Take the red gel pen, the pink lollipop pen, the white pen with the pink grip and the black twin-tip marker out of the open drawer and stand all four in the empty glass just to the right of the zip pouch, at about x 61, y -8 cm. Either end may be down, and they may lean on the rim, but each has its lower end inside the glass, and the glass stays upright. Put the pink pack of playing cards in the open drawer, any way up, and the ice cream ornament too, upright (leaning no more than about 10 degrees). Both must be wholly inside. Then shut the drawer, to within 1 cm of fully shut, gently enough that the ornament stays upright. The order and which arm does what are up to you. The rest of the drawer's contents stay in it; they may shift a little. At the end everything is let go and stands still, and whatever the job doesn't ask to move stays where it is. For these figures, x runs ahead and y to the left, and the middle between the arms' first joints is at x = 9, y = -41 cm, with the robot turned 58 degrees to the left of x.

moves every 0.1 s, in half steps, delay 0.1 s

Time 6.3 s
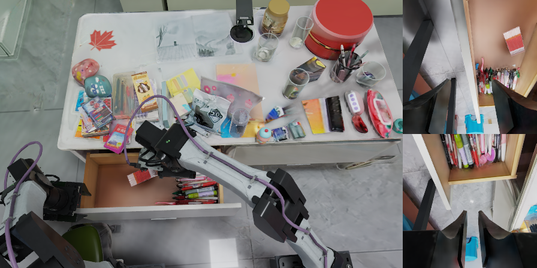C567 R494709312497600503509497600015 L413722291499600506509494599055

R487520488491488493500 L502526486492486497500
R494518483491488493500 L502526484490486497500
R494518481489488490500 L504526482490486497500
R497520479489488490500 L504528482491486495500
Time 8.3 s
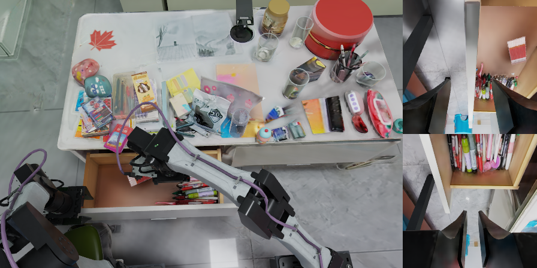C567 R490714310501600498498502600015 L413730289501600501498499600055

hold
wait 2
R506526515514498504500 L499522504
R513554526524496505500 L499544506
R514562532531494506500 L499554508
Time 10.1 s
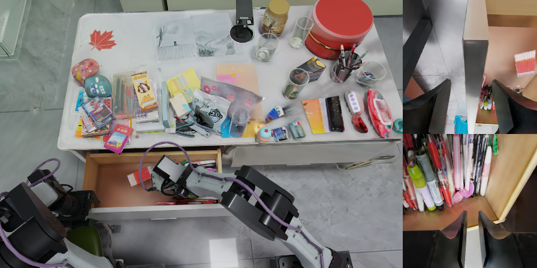C567 R497752322494594533487466593015 L413745289502600499498501600055

R494540562521504509500 L497502510
R482522560521502511500 L497502506504500503460
R472510563520502513500 L499502504502500500460
R474512561519504513500 L502500502502500500461
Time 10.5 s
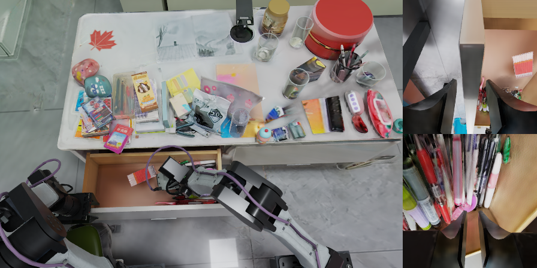C567 R498763326495594535486465593015 L413745290501600501498499600028

R483516552517504508500 L500498500500500500483
R492514545513504506500 L500498500500500500483
R491508541513504506500 L500498500500500500483
R490504543515504508500
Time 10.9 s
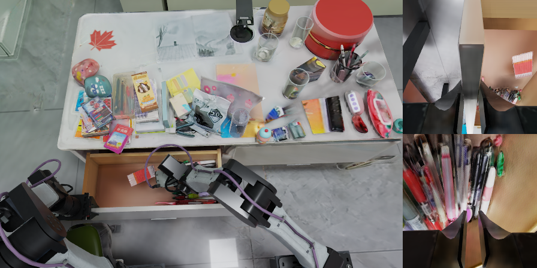C567 R497767329493593536486463592015 L413745290501600501498499600017

R491502541515506508500
R491504541513506508500
R491504541513506508500
R491498537513504508500
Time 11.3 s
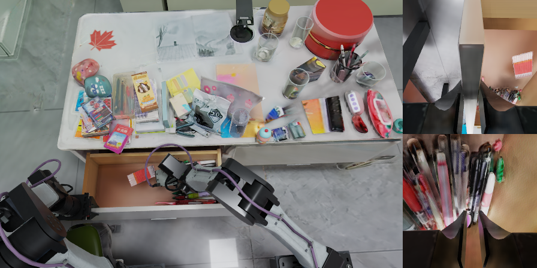C567 R496769331493593537486463592015 L413745290501600501498499600017

R494494533513504508500
R492490531513504508500
R492490529513504508500
R494490529513504506500
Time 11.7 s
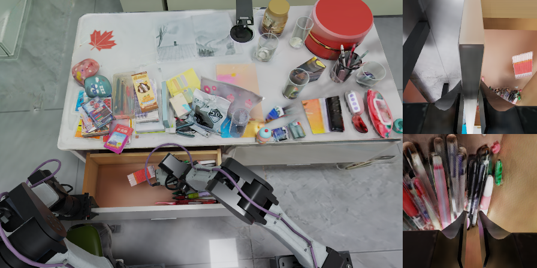C567 R496770332493593537487462592015 L413745290501600501498499600017

R494490527511504506500
R497492526511504506500
R499494520508504503500
R498496512506502503500
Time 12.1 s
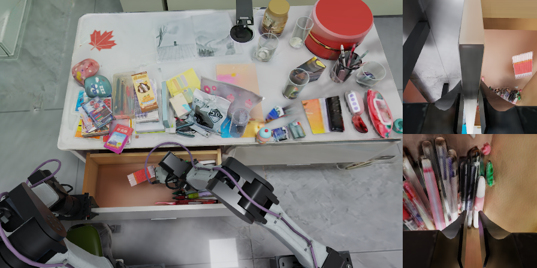C567 R495769334491591540488459591015 L413745290501600501498499600017

hold
hold
hold
R503502496
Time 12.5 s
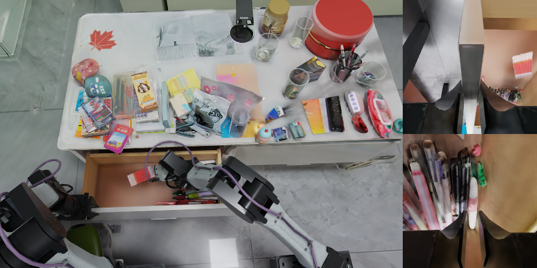C567 R495769336490590543490457589015 L413745290501600501498499600017

R503502496
R503502496
R503502496
R503502496
R503502496
R503502496
R506506501
R509510505
R511514510
R510518513
R506518515
